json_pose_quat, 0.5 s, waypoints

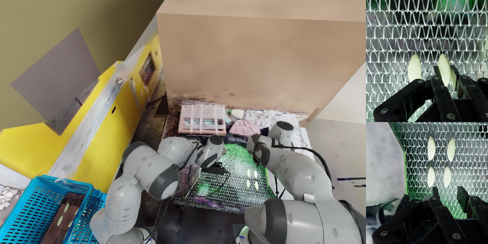R 345 -389 168, -8 2 -100, 19 98 0, 32. L 394 -119 26, -2 0 -100, 19 98 0, 19. Camera -77 33 1129, 62 1 -79, -2 -100 -3
{"right": {"position": [0.345, -0.389, 0.168], "rotation": [0.042, -0.096, -0.995, -0.004], "gripper": 0.032}, "left": {"position": [0.394, -0.119, 0.026], "rotation": [0.009, -0.096, -0.995, 0.000], "gripper": 0.019}}

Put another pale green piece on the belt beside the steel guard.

{"right": {"rotation": [0.042, -0.096, -0.995, -0.003]}, "left": {"position": [0.395, -0.120, 0.023], "rotation": [0.005, -0.096, -0.995, -0.001], "gripper": 0.031}}
